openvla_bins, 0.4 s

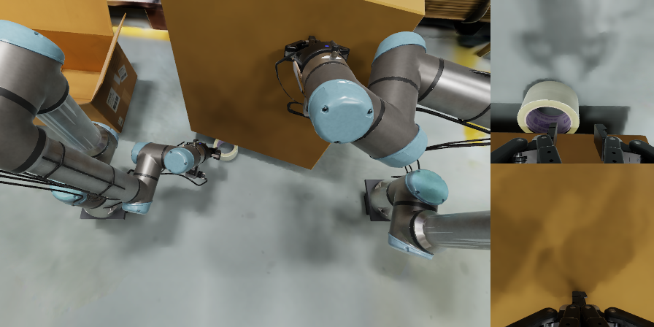R 145 -265 560, 6 -67 74, -100 -6 3, 0. L -144 -63 1045, 17 -19 97, -94 -32 10, 46. Camera 1079, 1 -33 -94

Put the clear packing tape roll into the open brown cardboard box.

131 118 126 128 128 128 0 128 128 128 128 128 128 134
